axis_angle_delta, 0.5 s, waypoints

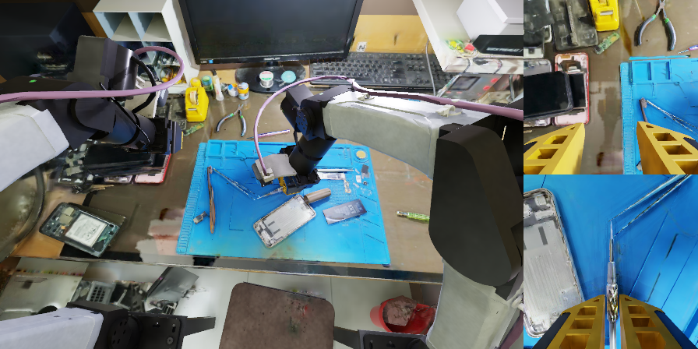R 320 -19 23, -16 32 -93, 91 42 -1, 8. L 352 240 143, 48 0 -88, 0 -100 0, 42. Camera 59 3 546, 48 6 -87, 7 -100 -3

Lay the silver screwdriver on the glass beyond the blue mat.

right position: 0.7 -2.6 6.6; rotation: -0.03 -0.10 -0.99 6.8; gripper: 0.3
left position: 0.0 0.0 0.0
